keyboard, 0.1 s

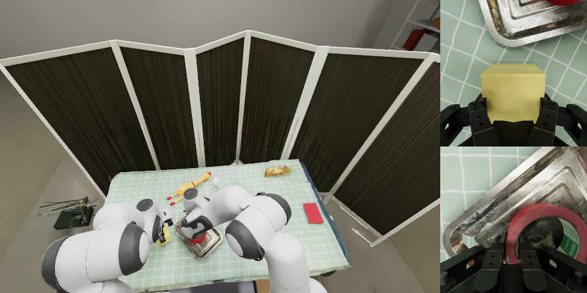R -139 1126 481, 0 100 -1, 10 -1 -99, 14. L -324 1107 417, 0 100 0, 48 0 -87, 57. Camera 1161, 0 71 70, 100 0 0

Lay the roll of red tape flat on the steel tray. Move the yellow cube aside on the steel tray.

R> x14 L> x40
